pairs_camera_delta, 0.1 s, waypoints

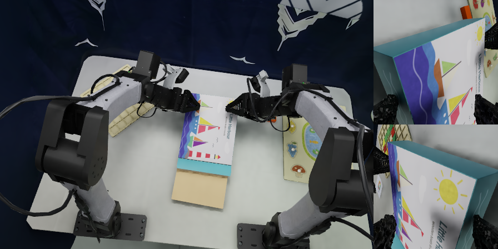R 150 -43 769, -75 5 66, 66 15 74, 70. L 10 -58 780, 78 21 60, 59 10 -80, 70. Camera 793, 1 -41 -91

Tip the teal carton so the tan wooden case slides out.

R: position x=-23 y=+22 z=+15 rotation rx=+1.0 ry=-5.8 rz=+0.1 grip=-1 | L: position x=+20 y=+32 z=+6 rotation rx=-2.6 ry=+9.0 rz=+0.6 grip=-1
